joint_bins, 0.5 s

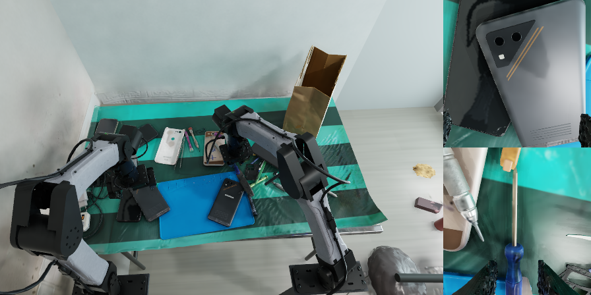R joints 32 135 112 -68 1 17, 385 -73 22, 0 -1 -100, 24 -97 1, 32. L joints -12 96 66 -62 0 -29, 275 255 62, -5 1 -100, 28 -96 -2, 94. Camera -109 5 864, 56 -3 -83, -6 -100 0

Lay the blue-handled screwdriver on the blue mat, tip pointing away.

129 128 122 134 128 129 85 118 131 131 129 122 91 255
